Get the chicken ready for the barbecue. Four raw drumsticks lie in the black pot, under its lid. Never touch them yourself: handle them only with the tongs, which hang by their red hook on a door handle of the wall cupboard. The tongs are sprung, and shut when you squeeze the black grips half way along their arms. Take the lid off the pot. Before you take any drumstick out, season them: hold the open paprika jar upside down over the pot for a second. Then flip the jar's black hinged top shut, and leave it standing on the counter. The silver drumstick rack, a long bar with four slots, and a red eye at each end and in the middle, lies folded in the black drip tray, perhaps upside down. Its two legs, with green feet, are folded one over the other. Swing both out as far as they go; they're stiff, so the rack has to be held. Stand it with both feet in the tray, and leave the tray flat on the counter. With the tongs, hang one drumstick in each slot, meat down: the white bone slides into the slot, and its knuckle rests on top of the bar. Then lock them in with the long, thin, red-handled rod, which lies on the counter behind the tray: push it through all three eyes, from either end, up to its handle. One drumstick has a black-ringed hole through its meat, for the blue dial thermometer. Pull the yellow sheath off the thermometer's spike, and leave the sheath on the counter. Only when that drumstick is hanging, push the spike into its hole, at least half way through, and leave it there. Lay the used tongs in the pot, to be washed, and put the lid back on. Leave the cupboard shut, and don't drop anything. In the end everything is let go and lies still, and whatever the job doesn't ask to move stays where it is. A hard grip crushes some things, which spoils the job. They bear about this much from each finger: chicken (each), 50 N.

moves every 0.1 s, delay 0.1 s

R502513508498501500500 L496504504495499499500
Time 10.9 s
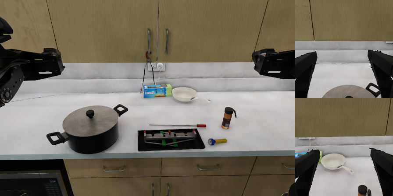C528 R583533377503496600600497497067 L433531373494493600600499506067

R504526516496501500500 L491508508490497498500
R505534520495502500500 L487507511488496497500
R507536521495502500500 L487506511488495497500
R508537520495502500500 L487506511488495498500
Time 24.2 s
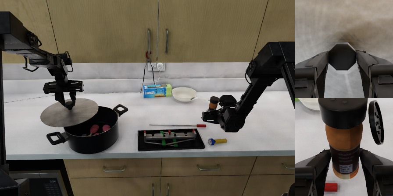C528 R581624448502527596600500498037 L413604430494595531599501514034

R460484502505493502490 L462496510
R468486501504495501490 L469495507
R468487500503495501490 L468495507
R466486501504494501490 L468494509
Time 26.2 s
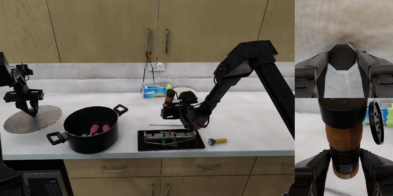C528 R524611444467512594594503533037 L365619436495595530599500513034

R459479500505493502490 L483526505
R467483499504494502490 L486515504
R466485498503494502490 L488510504
R465483499503494502490 L489509505503500500490
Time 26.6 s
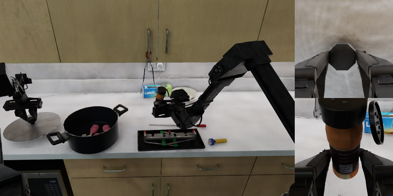C528 R514607443461508592592503539037 L362629436496595530599500513034

R458482497504493502490 L490514505
R467486497503494502490 L492508504
R467488496503494501490 L494504505503499501490
R465488497503494501490 L495502506503500501490
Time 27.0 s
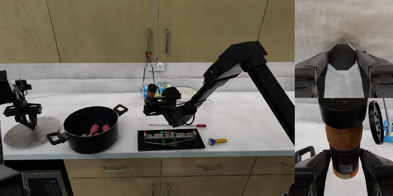C528 R503603441454504589589503546037 L360636436497595530599499513034

R458488495503493501490 L496505506503500501490
R467492495502494501490 L496501505
R467494494501494501490 L497498503
R466492496502494501490 L498498502
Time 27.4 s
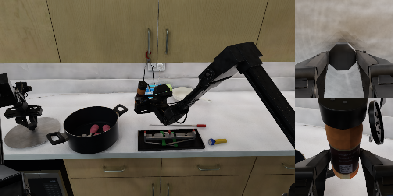C528 R491598440448500586586503552037 L359639437495595532599500513034

R459490494502493501490 L498498501
R468493494501494501490 L498498502
R467493493501494501490 L498499501
R465491494502494501490 L498498501
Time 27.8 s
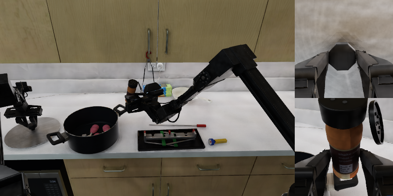C528 R481595438443498582582502557037 L359639437495595532599500513034

R459488493502493501490
R468492493501495501490
R467493492501495501490 L499498500
R465491492501494501490
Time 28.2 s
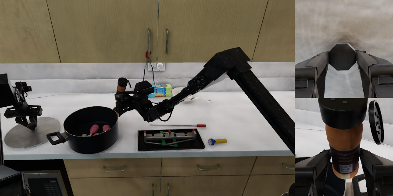C528 R470592435437497578578501563037 L359639437495594533599500513034

R459488491502493501490
R468491492501495501490
R468490491501495500490
R465489491502494500490
